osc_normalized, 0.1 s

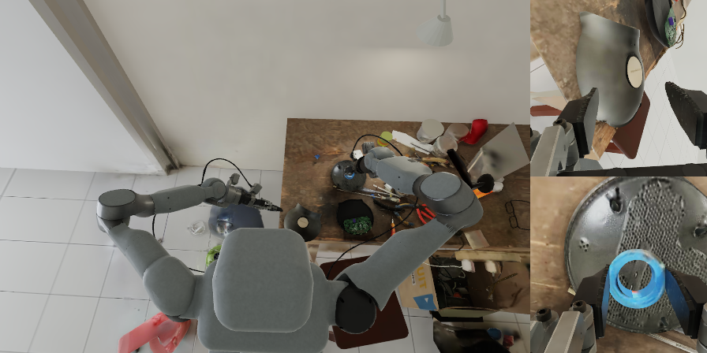R 567 -369 69, 26 6 -96, 21 -98 0, 42. L 366 -38 88, -12 -87 -49, -29 -44 85, 51. Camera -22 -10 1233, 43 3 -90, 4 -100 -1

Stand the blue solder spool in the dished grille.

[0.005, -0.019, 0.001, -0.010, -0.004, -0.010, 0.38, 0.000, 0.000, 0.000, 0.000, 0.000, 0.000, -0.04]
